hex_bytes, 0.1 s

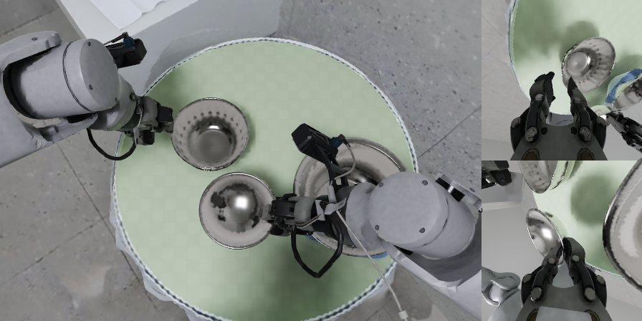R 42 581 124, -63 75 19, 75 65 -8, 4. L -138 591 279, 23 95 22, 97 -25 6, 23. Camera 715, 0 94 34, 100 0 0

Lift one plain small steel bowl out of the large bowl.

7F87E48717F2844802FFF800800800800800800D15
